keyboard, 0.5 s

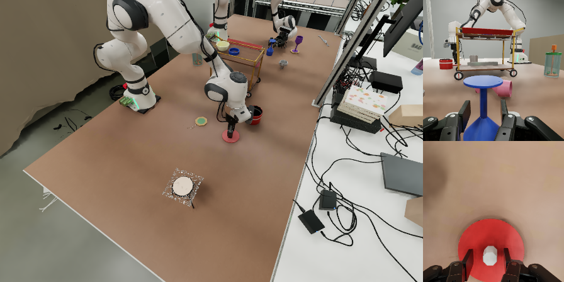R 97 754 616, 0 100 1, -23 1 -97, 44. L 489 705 1512, -70 1 -71, -71 -2 70, 44. Camera 780, -1 80 60, 100 1 0

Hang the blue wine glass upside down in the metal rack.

R> s1 x1 L> x44
